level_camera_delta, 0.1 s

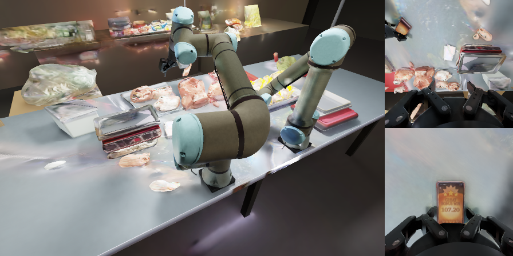R 296 794 986, 0 100 0, 92 0 -39, 88. L -97 378 911, -22 87 44, -90 0 -44, 88. Camera 813, 0 63 78, 100 0 0

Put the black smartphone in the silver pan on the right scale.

R500500501500500500500
